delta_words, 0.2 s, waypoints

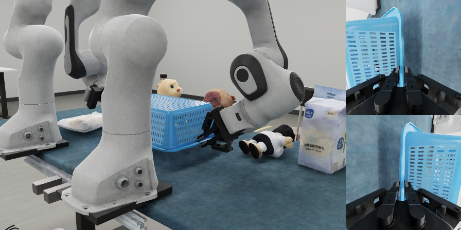R 92 278 926, -59 57 58, -41 -82 39, 9. L -167 278 1183, 60 56 -57, -39 83 40, 9. Camera 342, 0 21 98, 100 0 0

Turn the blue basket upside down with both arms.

R left 5 down 16 away 4 tipnear 3 tipright 2 close 8 L right 3 down 17 near 3 tipaway 2 tipleft 4 close 9
